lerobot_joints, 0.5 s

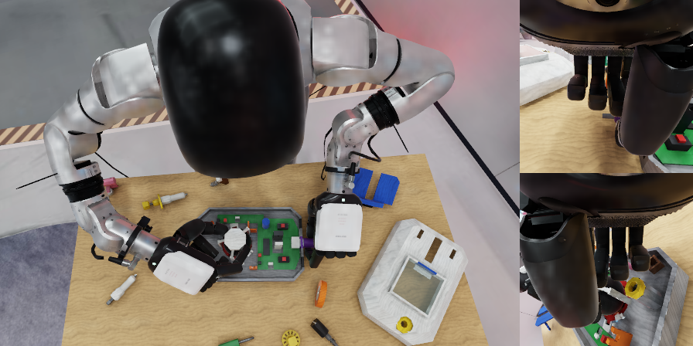R joints -32 -60 13 13 -2 -43 20, 154 -43 236, -52 68 -51, 80 61 0, 45, tips 5 84 207, -10 179 199, -14 78 131, -32 80 122, -51 87 115. L joints -30 65 -53 -38 22 50 31, 175 123 195, -12 -49 -87, -97 24 0, 20, tips -58 -100 196, -70 -164 185, -50 -79 119, -66 -79 108, -83 -84 96. Camera 295 -6 895, -39 5 -92, 13 99 0
{"right_j1.pos": -32.3, "right_j2.pos": -60.4, "right_j3.pos": 13.3, "right_j4.pos": 13.1, "right_j5.pos": -1.7, "right_j6.pos": -42.8, "right_j7.pos": 19.6, "right_grip.pos": 42, "right_thumb_x.pos": 5.1, "right_thumb_y.pos": 83.5, "right_thumb_z.pos": 206.8, "right_index_x.pos": -10.0, "right_index_y.pos": 178.8, "right_index_z.pos": 199.2, "right_middle_x.pos": -14.2, "right_middle_y.pos": 78.1, "right_middle_z.pos": 130.8, "right_ring_x.pos": -31.8, "right_ring_y.pos": 79.7, "right_ring_z.pos": 122.2, "right_little_x.pos": -51.4, "right_little_y.pos": 87.3, "right_little_z.pos": 115.3, "left_j1.pos": -29.7, "left_j2.pos": 65.1, "left_j3.pos": -52.5, "left_j4.pos": -37.5, "left_j5.pos": 22.2, "left_j6.pos": 50.1, "left_j7.pos": 31.0, "left_grip.pos": 19, "left_thumb_x.pos": -58.1, "left_thumb_y.pos": -99.8, "left_thumb_z.pos": 195.7, "left_index_x.pos": -70.0, "left_index_y.pos": -164.4, "left_index_z.pos": 185.2, "left_middle_x.pos": -49.6, "left_middle_y.pos": -79.0, "left_middle_z.pos": 118.9, "left_ring_x.pos": -65.6, "left_ring_y.pos": -78.6, "left_ring_z.pos": 108.1, "left_little_x.pos": -83.4, "left_little_y.pos": -83.6, "left_little_z.pos": 96.0}

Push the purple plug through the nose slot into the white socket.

{"right_j1.pos": -32.2, "right_j2.pos": -60.4, "right_j3.pos": 13.3, "right_j4.pos": 13.1, "right_j5.pos": -1.7, "right_j6.pos": -42.8, "right_j7.pos": 19.6, "right_grip.pos": 19, "right_thumb_x.pos": 5.1, "right_thumb_y.pos": 83.0, "right_thumb_z.pos": 206.6, "right_index_x.pos": -10.0, "right_index_y.pos": 178.4, "right_index_z.pos": 199.2, "right_middle_x.pos": -14.2, "right_middle_y.pos": 78.1, "right_middle_z.pos": 130.7, "right_ring_x.pos": -31.7, "right_ring_y.pos": 79.7, "right_ring_z.pos": 121.9, "right_little_x.pos": -51.4, "right_little_y.pos": 87.2, "right_little_z.pos": 115.2, "left_j1.pos": -29.4, "left_j2.pos": 65.2, "left_j3.pos": -52.4, "left_j4.pos": -37.0, "left_j5.pos": 22.0, "left_j6.pos": 49.7, "left_j7.pos": 31.4, "left_grip.pos": 38, "left_thumb_x.pos": -57.6, "left_thumb_y.pos": -97.1, "left_thumb_z.pos": 195.3, "left_index_x.pos": -70.4, "left_index_y.pos": -169.4, "left_index_z.pos": 185.4, "left_middle_x.pos": -49.6, "left_middle_y.pos": -79.0, "left_middle_z.pos": 118.9, "left_ring_x.pos": -65.6, "left_ring_y.pos": -78.6, "left_ring_z.pos": 108.0, "left_little_x.pos": -83.3, "left_little_y.pos": -83.6, "left_little_z.pos": 95.9}
